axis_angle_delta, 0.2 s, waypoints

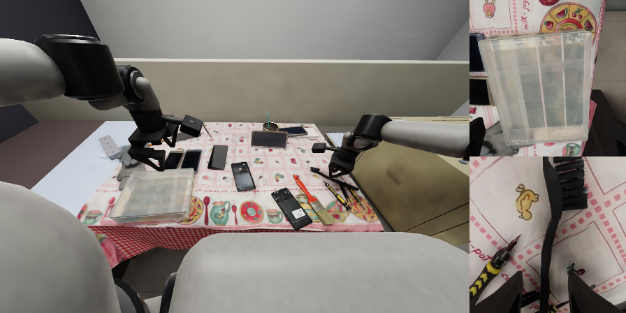R 439 -333 44, 0 -1 -100, 82 -57 1, 32. L 349 242 232, 0 0 -100, -100 1 0, 89. Base. Camera 63 61 508, 71 0 -70, 0 -100 0

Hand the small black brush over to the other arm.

right position: 0.0 0.0 -1.0; rotation: -0.06 0.36 -0.93 0.7; gripper: 3.2
